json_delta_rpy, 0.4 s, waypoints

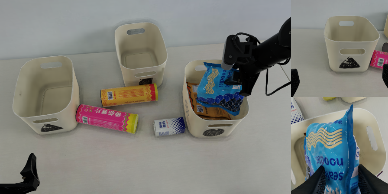R 345 -292 246, 36 23 -90, 89 -36 27, 41. L 181 304 191, 96 2 -29, 4 -100 7, 105. Camera -37 -4 728, 57 -7 -82, -12 -99 0

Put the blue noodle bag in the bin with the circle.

{"right": {"position": {"x": 4.2, "y": 0.9, "z": -45.1}, "rotation": {"roll": 1.4, "pitch": 7.0, "yaw": 5.2}, "grip": 0.00}, "left": {"position": {"x": 0.0, "y": 0.0, "z": 0.1}}}
